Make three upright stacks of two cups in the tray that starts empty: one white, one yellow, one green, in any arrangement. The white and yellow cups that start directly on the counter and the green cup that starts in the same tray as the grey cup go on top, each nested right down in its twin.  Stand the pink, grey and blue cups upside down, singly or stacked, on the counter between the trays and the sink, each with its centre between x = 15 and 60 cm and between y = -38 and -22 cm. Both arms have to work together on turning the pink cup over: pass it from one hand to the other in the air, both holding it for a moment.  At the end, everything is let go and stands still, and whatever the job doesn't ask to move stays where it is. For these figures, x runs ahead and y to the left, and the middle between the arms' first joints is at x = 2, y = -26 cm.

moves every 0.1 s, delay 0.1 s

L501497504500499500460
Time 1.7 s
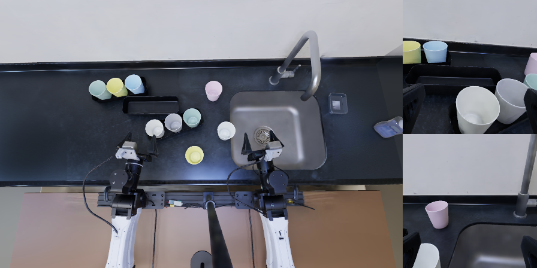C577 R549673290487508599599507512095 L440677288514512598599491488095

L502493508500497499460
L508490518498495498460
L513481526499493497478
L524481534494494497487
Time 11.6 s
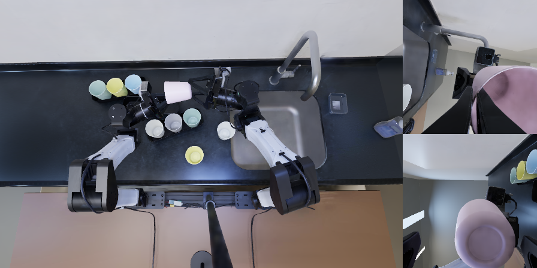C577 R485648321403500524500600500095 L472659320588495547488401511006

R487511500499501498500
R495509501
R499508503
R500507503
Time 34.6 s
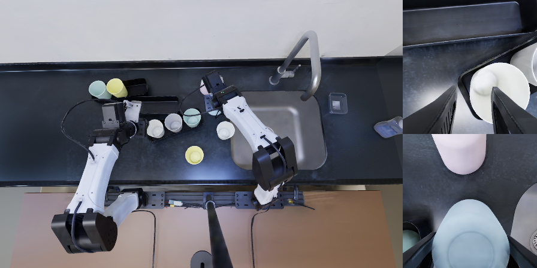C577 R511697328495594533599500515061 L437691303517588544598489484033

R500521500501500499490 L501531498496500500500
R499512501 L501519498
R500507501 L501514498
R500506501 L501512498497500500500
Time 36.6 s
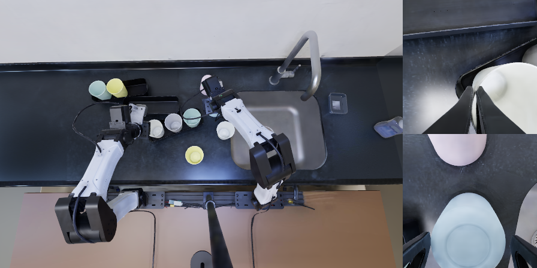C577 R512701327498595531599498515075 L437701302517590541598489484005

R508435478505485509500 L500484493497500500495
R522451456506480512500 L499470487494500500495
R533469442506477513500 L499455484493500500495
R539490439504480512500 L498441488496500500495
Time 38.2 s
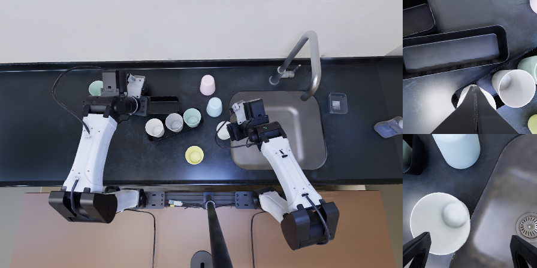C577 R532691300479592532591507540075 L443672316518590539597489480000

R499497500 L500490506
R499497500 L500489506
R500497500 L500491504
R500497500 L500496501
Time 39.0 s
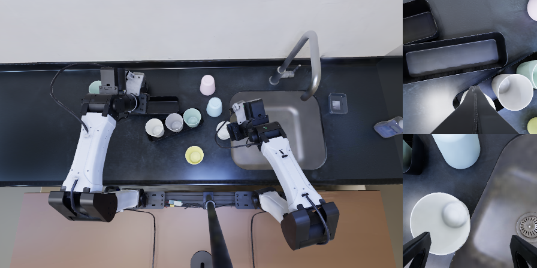C577 R532691300479592532591508540075 L443670318518589541597489480000

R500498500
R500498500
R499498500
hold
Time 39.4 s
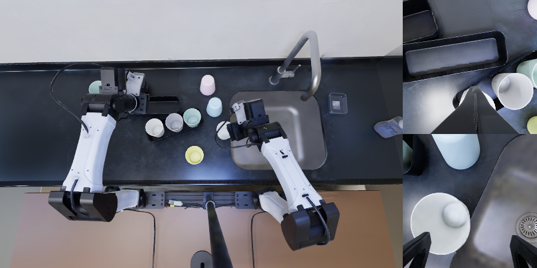C577 R532690300478592532592508540075 L443670318518590540597489480000

hold
hold
R500499500500499500460 L497503496501500500533
R500500500500499500460 L495507492502500499533
R499500500500499500476 L488518479503499499522
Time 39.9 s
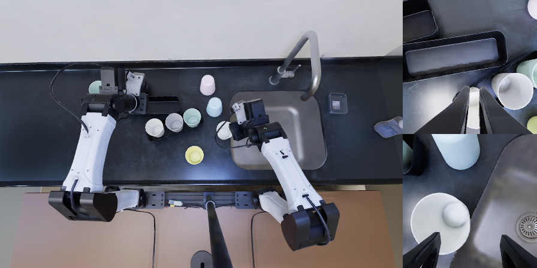C577 R532690300478592532592508540046 L443670318518590540597489480021

L483527467505498499500
L481529464506498499500
L483528471507498499500
L490525483506500498500
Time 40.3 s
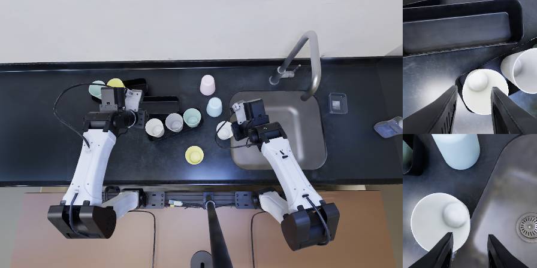C577 R532690300478592532592508540033 L439681306516591538598489484032

L495522489503501498500
L499511498504502498500
L500503501505502498500
L500499502505501498500
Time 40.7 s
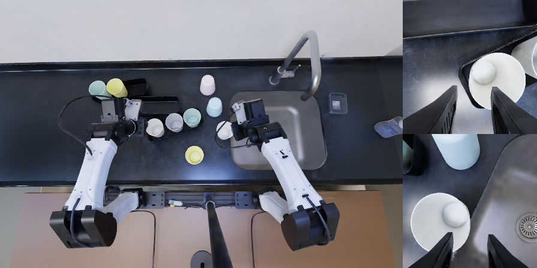C577 R532690300478592532592508540033 L437688301515592537598489486032

L500500500504501498500
L500500499504501498500
L500500499504501498500
L501499499503501499500
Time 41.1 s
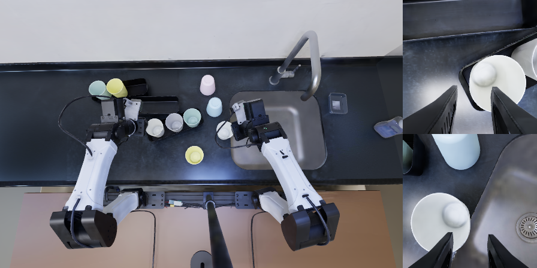C577 R532690300478592532591508540033 L436688301516591538598489485032

L502507507505502499500
L502518513506501499500
L502529513505501499500
L501533513505501499500
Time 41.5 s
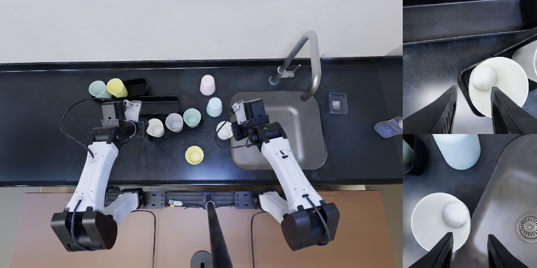C577 R532690300478592532591508540033 L437691302517589542598488484032

L501530508501500500500
L500526502498500500500
L500515501
L500510501
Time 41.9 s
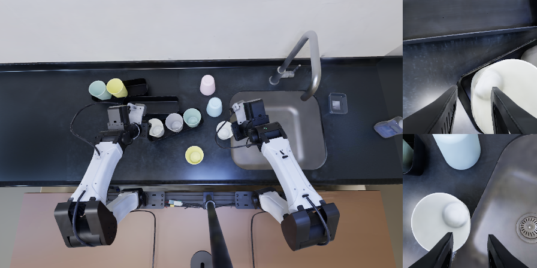C577 R532690300478592532591508540033 L437699303518588544598488483032

L500508500
L500508499
L500509499497500500500
L500509498497500500500
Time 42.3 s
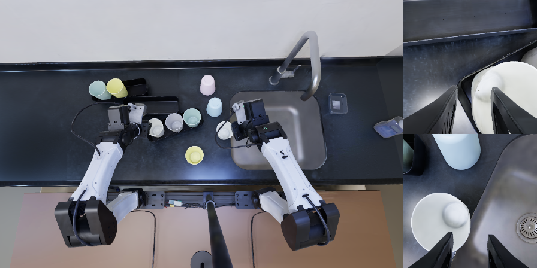C577 R532690300478592532591508540033 L437699304518588544598488483032

L500508498
L500505498
hold
hold
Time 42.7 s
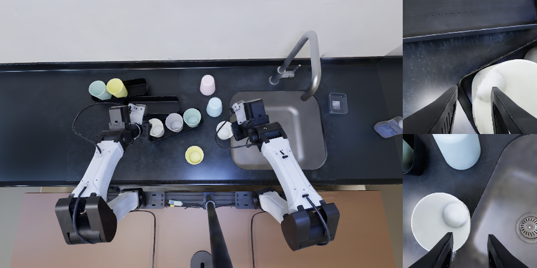C577 R532690300478592532591508540033 L437701303518589542598488483032

hold
R494500507503499503500 L500500500500500500467
R487500513505498506500 L500500500500500500467
R487508516507498507500 L500500500500500500487
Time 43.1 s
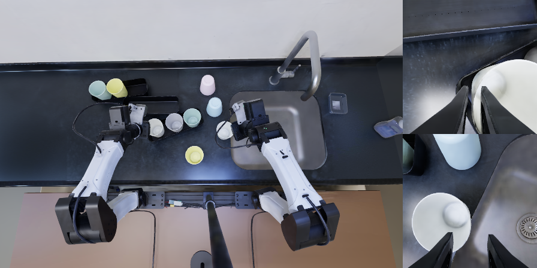C577 R531690300477592533591508540033 L437701303519589542598488483009

R489518517507499506500
R493529509503499503500
R497534503
R499528499499500500500 L499493495497499501496
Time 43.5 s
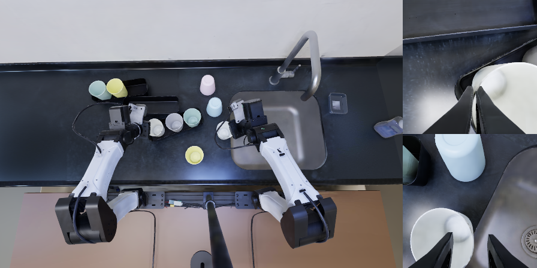C577 R529694303473589536590510542033 L437701303519588543598487483005

R499522497498500500500 L499485491496500501496
R499515499 L499471485494500501496
R499513499 L499457481493500500496
R499511498 L498441485496499501496
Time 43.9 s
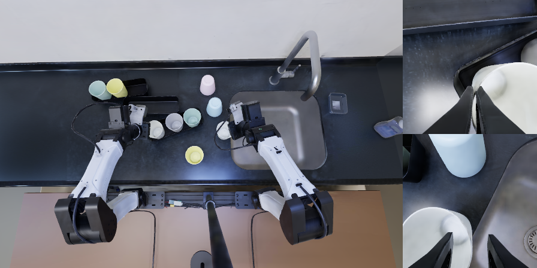C577 R529698303473589535590511542033 L438699301519591538598486484005

R499511497 L498435488
R499511497 L501432499500499501496
R499511497 L504431508501499501496
R499509497 L513444534503500501496
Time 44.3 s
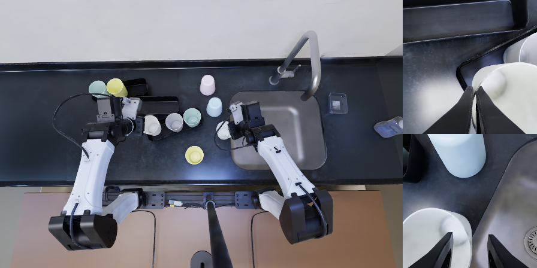C577 R529699303473590535590511542033 L437680302518590539598487483005

R499505498 L522463554502501500496
L530493566501502500496
L531507571501502500496
L526518561503502500496
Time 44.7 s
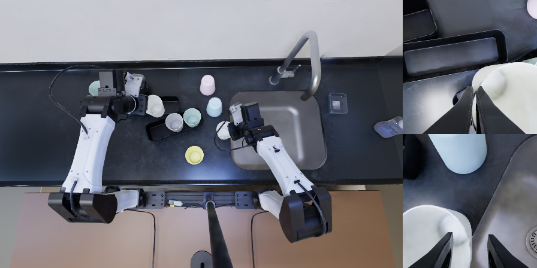C577 R529701303473590535590511542033 L445674322520590538597488478005

L521522556506501500496
L512520532505500500496
L507514517503499500496
L504503509503499500496
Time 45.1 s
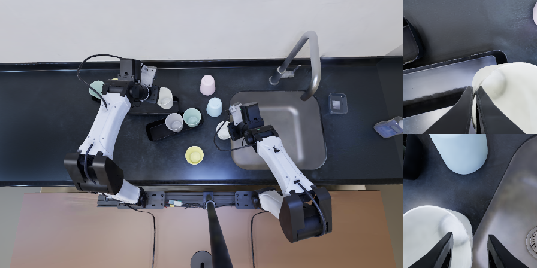C577 R528701303473590535590511542033 L449683332521591537596488476005

L503501505
L503500504
L503500503
L503500502
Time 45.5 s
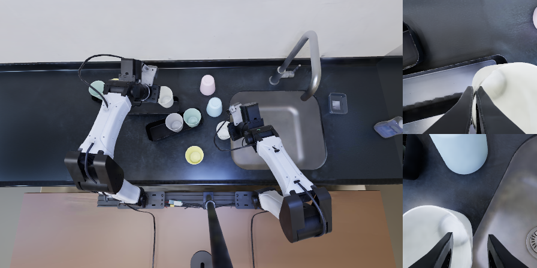C577 R528701303473590535590511542033 L450684334521590539596488476005

L503500502
L503500502
L502500501
hold
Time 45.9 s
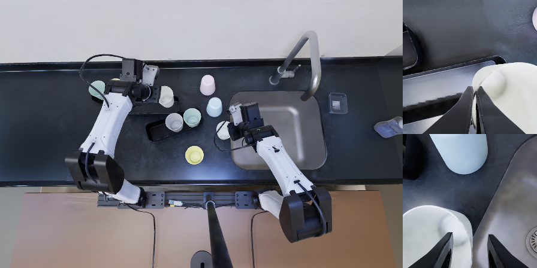C577 R528701303473590535590511542033 L450684334520590539596488476005

hold
hold
hold
L500507503
L501515505500500500496
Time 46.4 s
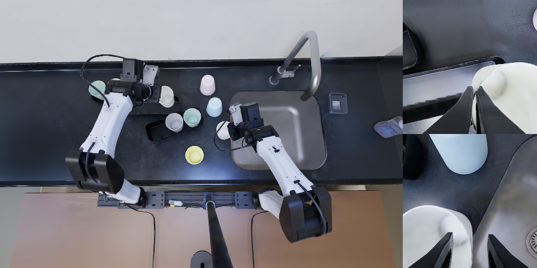C577 R528701303473590535590511542033 L450684334520590539597488477005

L501527507501500500496
L501536507501500500496
L501536504
L501531503501500500496
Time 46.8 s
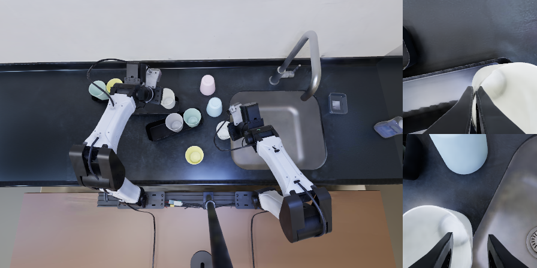C577 R528701303473590535590511542033 L450693335520590538597488477005

L501521501500500500496
L500515500
L500508499
L500505498
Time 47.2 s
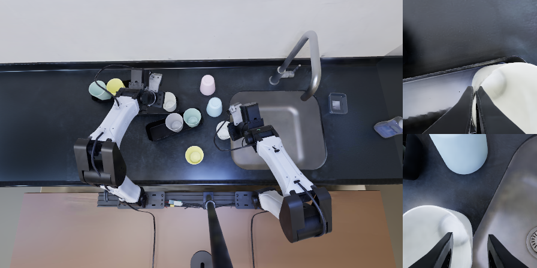C577 R528701303473590535590511542033 L451700334520591537597488477005

hold
hold
L500501499
L500502498
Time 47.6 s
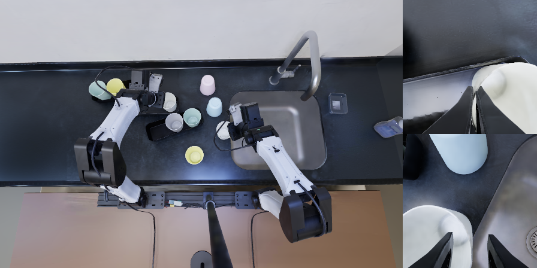C577 R528701303473590535590511542033 L451701335520590538597488477005

L500501498
L500501498
L500501498
L500501498
L500501498
L500501498
L500501498
R500500500500500500467 L499501498499500500529
R500499500500500500467 L500501498498500500529
R500499500500500500487 L499490495497500501520
L499478495496500501500
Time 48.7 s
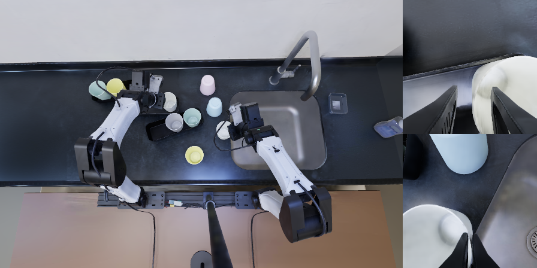C577 R528701303473590534590511542005 L450702334520591537597488477032

L494459495496494501500
L489439499497489501500
R502492497499500500496 L465436508502470501500
R502484493497501499496 L442439514505454501500
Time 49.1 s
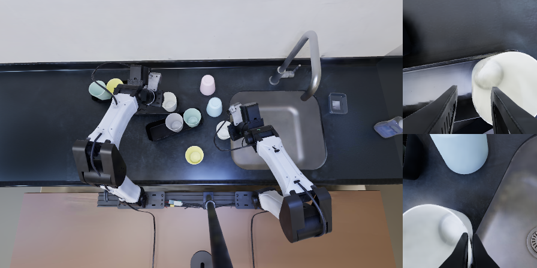C577 R528701303473590534590511542005 L450695333517593534598488483033

R501465491495502498496 L420459513506440501500
R499446492494503498496 L405473514506432502500
R488429507499504499496 L403486510505430502500
R481425515503505500496 L405492510505430503500
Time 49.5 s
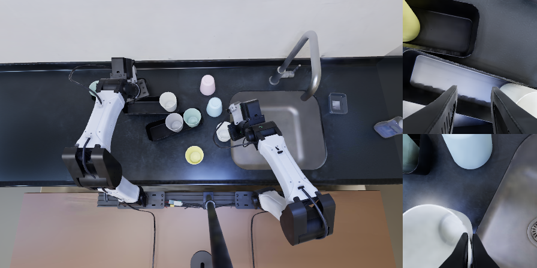C577 R526688301473591530590514541005 L425686337492591540590489543033

R468436523504506500496 L412500511503436503500
R460449530504507499496 L417507509501442502500
R450469536502507499496 L437504508500459502500
R445480540503508499496 L454498508501473502500
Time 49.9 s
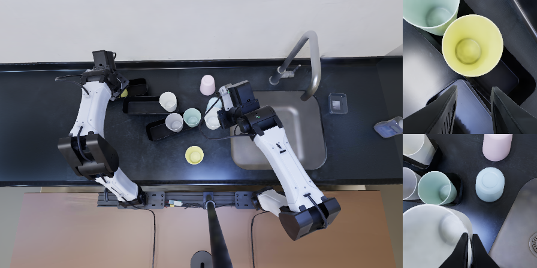C577 R510668309469588535589515542005 L401689342470591530552489584033

R442487540503508499496 L474494503501485502500
R441489541504507499496 L485492500500492502500
R440494541503507498496 L489493498499495502500
R441498541503506497496 L489493498499496502500
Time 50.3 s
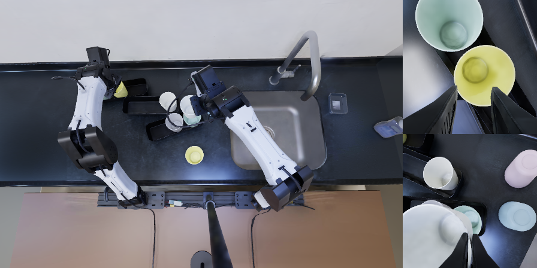C577 R491665318468588536590516541005 L398689343468590528544488589033

R447510539501505496496 L489493499499496502500
R454521535500504495496 L489494499499496502500
R473525527500504495496 L490495499499497502500
R488524520500503495496 L492499498
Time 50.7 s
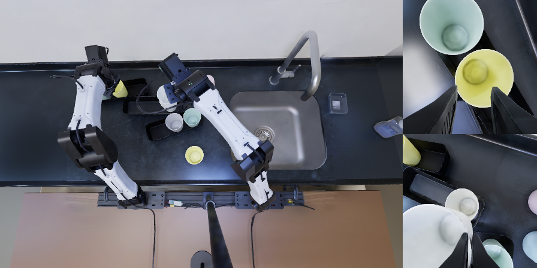C577 R470667328468588536590516541005 L396688343466590528543488590033

R500514512501503496496 L496501498
R501503513504503498496
R501499513505503499496
R501499513505503499496
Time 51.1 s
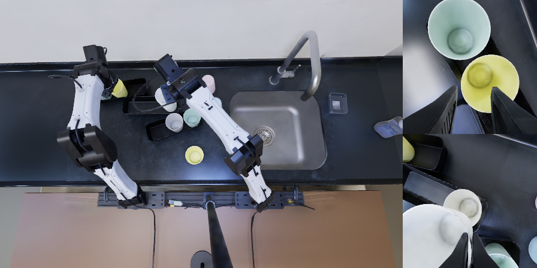C577 R468673329471590533590514540005 L395688342465590526541490591033

R501499512504503499496 L501499501
R501499512504503499496
R500499512504502499496
R500501509503502499496
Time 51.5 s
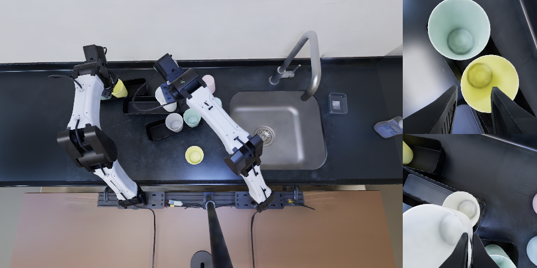C577 R469672330472589535591513539005 L395688342465590526541490591033

R500503507
R500502504
R499500503
R499498502
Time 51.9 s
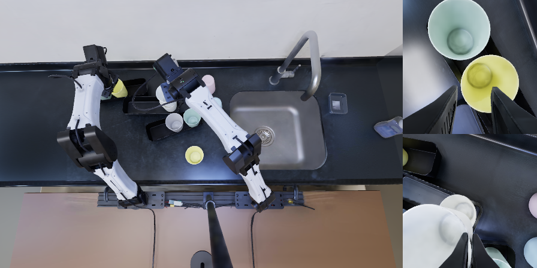C577 R469673332474589537592511538005 L395688342465590526541490591033

R499498502
hold
hold
hold
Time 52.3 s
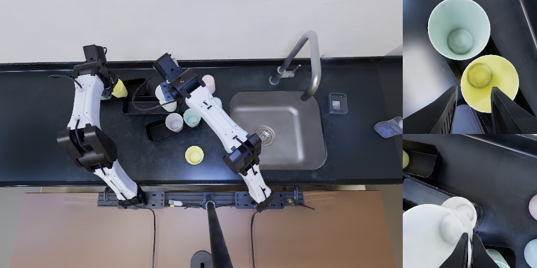C577 R469672332473589537592511538005 L395688342465590526541490591033

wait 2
R495506506 L496509502502500500500
R490512513499499501496 L492518504503500501500
R488525516 L491528503503500501500
R489536513 L490531503504500500500
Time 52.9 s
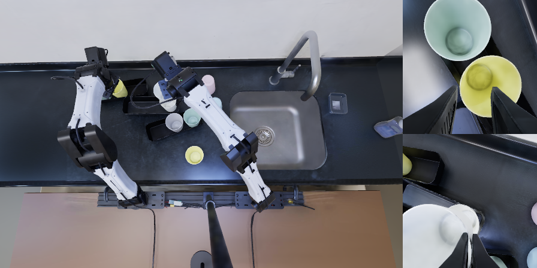C577 R466673336472588539591512539005 L394691343465590526541490591033

R493541507498499500496 L492526502502500500500
R495540506 L495520499500501500500
R500540500498499500496 L498512501
R502526498499499501496 L499511499
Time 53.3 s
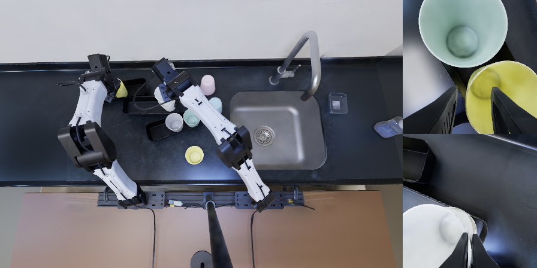C577 R464689337475590535592510538005 L393698342464589527540488591033

R502510498501499502496 L499509499
R503504496500499502496 L499509498
R506503494 L499509498
R506502493 L499509497
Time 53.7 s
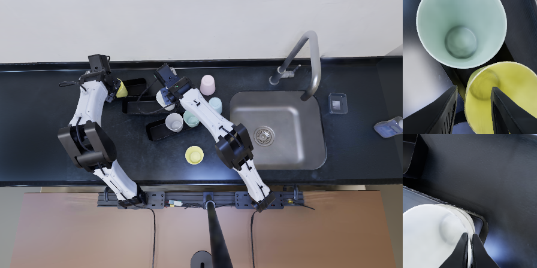C577 R464695338474590536592511538005 L393698343464589528540488591033

R506502493 L499509498
R506502493 L499507498
R507502493 L500505499
R507502493 L501502500
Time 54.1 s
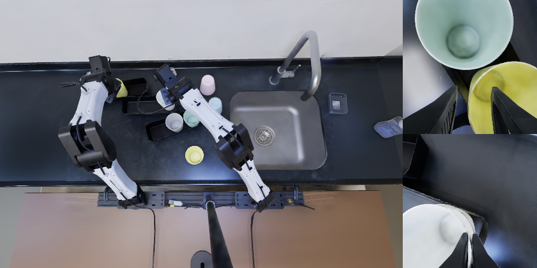C577 R464695338474590536592511538005 L392700342464590526541490591033

R506502493
R506502494497499499496
R505502494497499498496
R505502494497499498496
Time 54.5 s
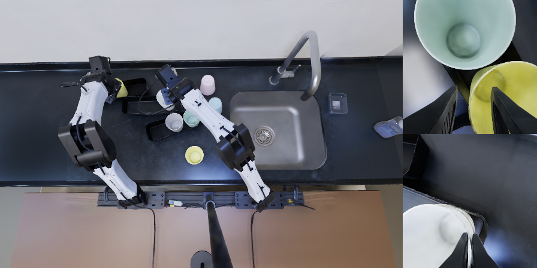C577 R464695338473589536592512538005 L392700342465590526541490590033

R505502494498499498496
R504501495
R504501496
R502501498
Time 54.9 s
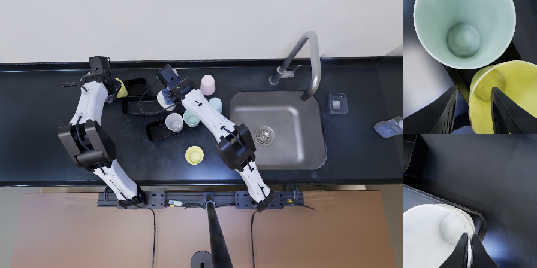C577 R465695337473589536592512538005 L392701342465590526541490590033

R502501498
R502501498
R501501498
hold
hold
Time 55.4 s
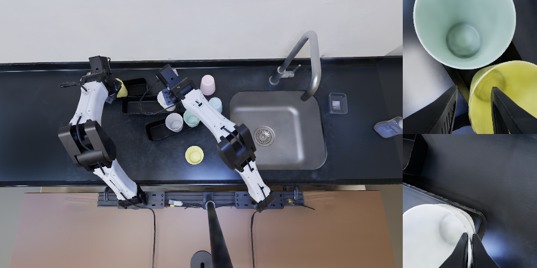C577 R465695337474590535591512539005 L392701342465590526541490590033

R501500499499500499529 L500499500501500500467
R501500499499500499529 L500499500501500500467
R501491499499500499520 L500499500501500500487
R497477504502501501500
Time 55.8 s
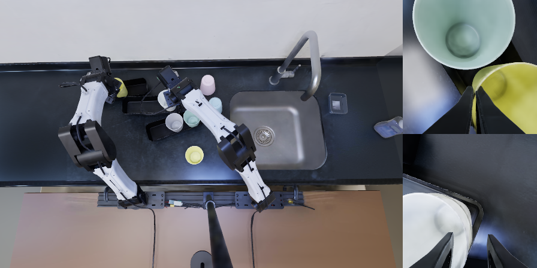C577 R468697334477593531592510539032 L392701342465590527541489590005

R491454508506499505500
R487439511510497508500
R486440501516490510500 L502490497498500500496
R487444489520484512500 L503481494497500499496
